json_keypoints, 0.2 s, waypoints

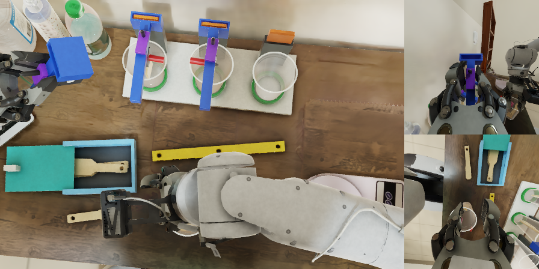R 248 81 141, -5 46 -89, 97 22 6, 43. L 390 225 359, 42 -83 37, -89 -46 0, 19. Camera 227 -1 1007, 16 2 -99, 14 -99 0
{"right": {"points": [254.5, 25.6, 247.2, 217.4, 73.6, 139.0, 278.7, 87.7, 142.5]}, "left": {"points": [339.2, 323.7, 314.6, 372.5, 215.6, 359.1, 407.6, 233.6, 359.2]}}

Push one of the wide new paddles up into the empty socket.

{"right": {"points": [267.7, 58.8, 238.6, 230.2, 104.3, 129.4, 292.1, 118.0, 132.2]}, "left": {"points": [339.2, 323.8, 314.5, 381.3, 220.2, 359.1, 399.0, 229.3, 359.1]}}
